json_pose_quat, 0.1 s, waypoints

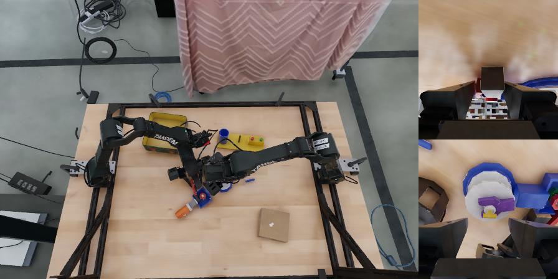R -1 -27 68, 24 19 -95, -64 76 -1, 53. L -14 79 15, -68 -25 -69, 34 -94 0, 40. Camera -299 27 1019, 43 -1 -90, -2 -100 0
{"right": {"position": [-0.001, -0.027, 0.068], "rotation": [0.146, -0.340, 0.928, 0.050], "gripper": 0.053}, "left": {"position": [-0.014, 0.079, 0.015], "rotation": [0.069, 0.904, 0.160, -0.390], "gripper": 0.040}}

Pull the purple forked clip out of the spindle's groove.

{"right": {"position": [-0.003, -0.027, 0.059], "rotation": [0.145, -0.336, 0.929, 0.052], "gripper": 0.054}, "left": {"rotation": [0.071, 0.905, 0.166, -0.386], "gripper": 0.000}}
